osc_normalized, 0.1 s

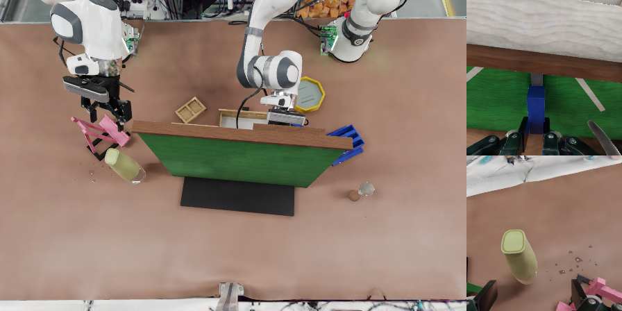R 495 -372 271, 55 -23 -81, -33 -94 5, 85. L 563 152 134, 88 -15 -46, -10 -99 13, 17. Camera 870 30 1042, -34 -1 -94, 0 100 -2

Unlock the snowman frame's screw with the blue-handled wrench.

[0.000, 0.000, 0.000, 0.000, 0.000, 0.000, -0.99, -0.001, -0.015, 0.002, -0.041, 0.003, -0.003, 0.99]
